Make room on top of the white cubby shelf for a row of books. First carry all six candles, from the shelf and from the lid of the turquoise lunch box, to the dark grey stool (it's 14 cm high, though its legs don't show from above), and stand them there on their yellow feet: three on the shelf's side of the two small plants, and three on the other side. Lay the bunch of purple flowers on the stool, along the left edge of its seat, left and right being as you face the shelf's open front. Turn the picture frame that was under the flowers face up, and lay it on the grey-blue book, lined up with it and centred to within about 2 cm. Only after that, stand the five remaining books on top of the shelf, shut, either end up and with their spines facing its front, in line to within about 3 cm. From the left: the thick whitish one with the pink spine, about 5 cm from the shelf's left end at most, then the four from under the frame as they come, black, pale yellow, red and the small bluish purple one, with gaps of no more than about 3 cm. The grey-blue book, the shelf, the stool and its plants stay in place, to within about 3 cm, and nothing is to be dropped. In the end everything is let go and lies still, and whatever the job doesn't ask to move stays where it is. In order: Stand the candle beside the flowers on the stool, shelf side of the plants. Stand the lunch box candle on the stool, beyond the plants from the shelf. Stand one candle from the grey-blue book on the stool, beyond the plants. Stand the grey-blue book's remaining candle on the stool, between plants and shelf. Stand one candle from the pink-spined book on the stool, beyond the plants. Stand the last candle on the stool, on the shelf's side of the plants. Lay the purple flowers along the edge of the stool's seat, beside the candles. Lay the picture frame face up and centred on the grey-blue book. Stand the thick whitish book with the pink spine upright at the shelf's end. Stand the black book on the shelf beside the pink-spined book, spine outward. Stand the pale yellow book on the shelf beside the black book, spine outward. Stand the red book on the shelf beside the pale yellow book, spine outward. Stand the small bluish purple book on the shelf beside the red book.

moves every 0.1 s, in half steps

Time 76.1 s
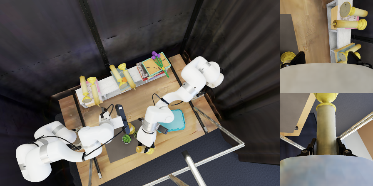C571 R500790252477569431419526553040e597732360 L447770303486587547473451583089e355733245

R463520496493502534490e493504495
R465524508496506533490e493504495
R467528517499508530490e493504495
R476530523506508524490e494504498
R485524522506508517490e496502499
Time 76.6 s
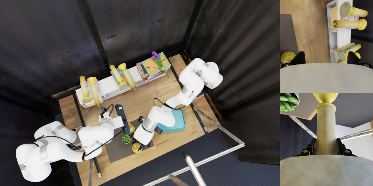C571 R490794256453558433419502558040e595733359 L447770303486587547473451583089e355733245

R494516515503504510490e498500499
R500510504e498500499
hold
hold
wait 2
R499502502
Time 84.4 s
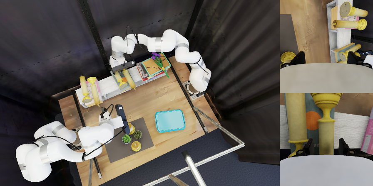C571 R454811397490594469586524546053e567748402 L447770303486587547473451583089e355733245

R488572482e490510498
R493590474e488512498
R505554481e492508499
R504512495
hold
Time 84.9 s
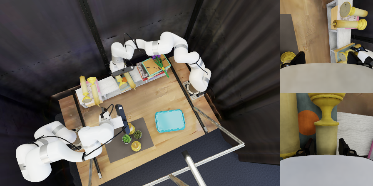C571 R453823394491594468586524546053e565750402 L447770303486587547473451583089e355733245

hold
hold
hold
R500500500500500500460
R500500500500500500460
R500500500500500500460
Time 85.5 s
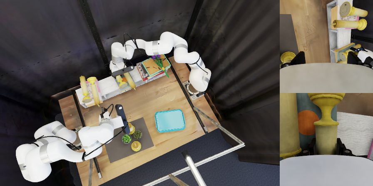C571 R453823394491594468586524546040e565750402 L447770303486587547473451583089e355733245

R500500500500500500460
R500500500500500500460
R500500500500500500460
R500476500
R500450500
R496434500
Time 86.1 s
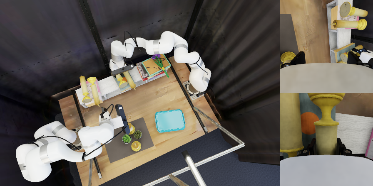C571 R453817394491594468586523546040e565750402 L447770303486587547473451583089e355733245

R494434500
R496462499
R496488499
hold
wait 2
R500502494503498499490e499500497
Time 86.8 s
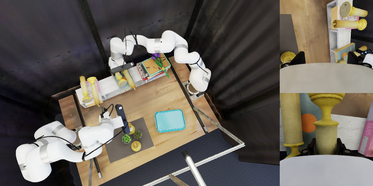C571 R453811394491595469586523546040e565749400 L447770303486587547473451583089e355733245

R505508481508496497490e501496487
R513512460513494494490e503490475
R522516444520492493490e506484464
R528518434528490494490e509480454
R536520424534488494490e515478446
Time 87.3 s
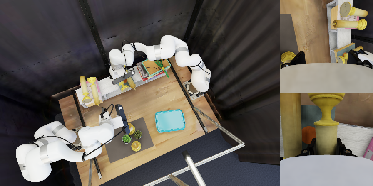C571 R457814384496599485584511553040e566747394 L447770303486587547473451583089e355733245

R542516413539484494490e519476439
R545510410544482498490e525476435
R548500409545482505490e536470435
R550490410547480512490e546468436
R551480408549476517490e553470441
